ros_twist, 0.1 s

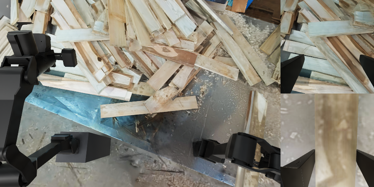R -36 -523 50, 26 -10 -96, -31 -95 2, 57. L 353 311 265, 74 1 -67, 0 -100 -1, 86. Camera 10 -15 818, 31 0 -95, 2 -100 1

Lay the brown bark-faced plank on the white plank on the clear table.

right_twist: {linear: {x: 0.001, y: -0.001, z: -0.020}, angular: {x: 0.00, y: 0.00, z: 0.00}}
right_gripper: {position: 0.043}
left_twist: {linear: {x: 0.000, y: 0.000, z: 0.000}, angular: {x: 0.00, y: 0.00, z: 0.00}}
left_gripper: {position: 0.086}
